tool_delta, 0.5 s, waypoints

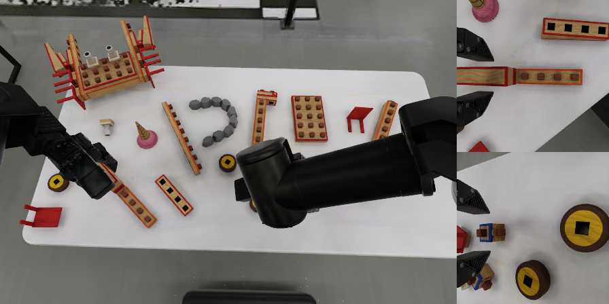R 217 685 171, 49 87 5, -11 0 99, 55. L -317 645 209, -2 100 1, -69 -1 -72, 45. Camera 740, 0 92 39, 100 0 0

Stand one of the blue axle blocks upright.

R499500541499499499499 L500500500500500500501
